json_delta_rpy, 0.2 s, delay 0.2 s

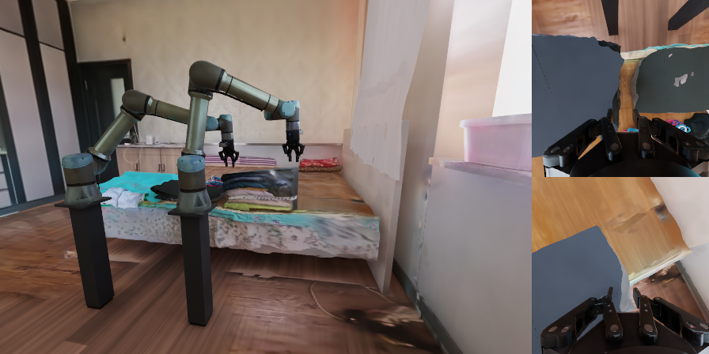R 398 -722 300, 10 -5 -99, -45 -89 0, 43. L 498 -297 245, 13 -1 -99, 9 100 0, 45. Camera -887 -803 438, 97 18 -18, 19 -98 0

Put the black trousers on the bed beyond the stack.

{"right": {"position": {"x": -0.1, "y": -0.8, "z": -2.2}, "rotation": {"roll": 0.0, "pitch": -0.5, "yaw": -0.5}, "grip": 0.50}, "left": {"position": {"x": 0.6, "y": -0.7, "z": -2.1}, "grip": 0.50}}
